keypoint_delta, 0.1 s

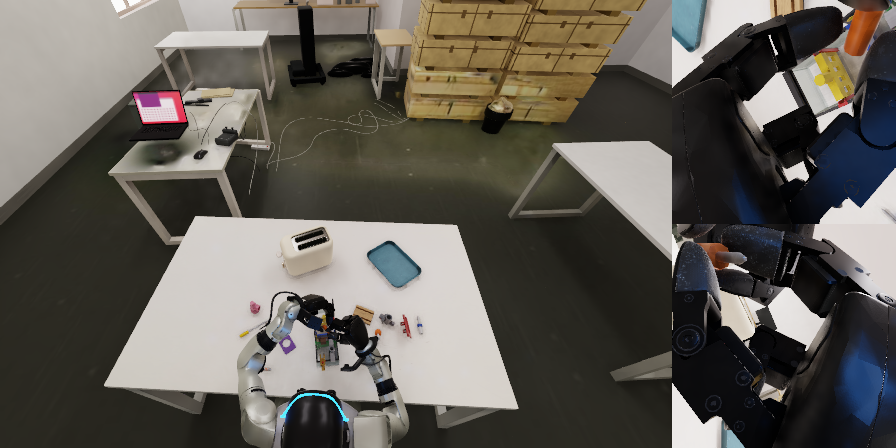R -24 901 335, -88 36 31, -24 -90 36, 11, tips 6 77 128, 5 95 124, -40 44 61. L -40 909 353, 37 77 -52, -75 -9 -66, 21, tips -2 -72 130, -2 -97 132, -41 -42 56. Camera 1088, 0 74 67, 100 0 0

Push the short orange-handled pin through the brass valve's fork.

R501499500497490504502510496t500500500i500500500 L497492503495501495505502504t500500500i500500500
